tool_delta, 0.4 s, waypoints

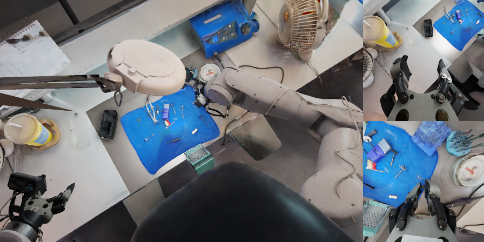R 64 892 348, -29 94 20, 58 0 82, 8. L -351 742 30, 15 64 75, 98 0 -19, 71. Camera 935, 0 96 28, 100 0 0

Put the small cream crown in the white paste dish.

R524600505495499510492 L500500500500500500501
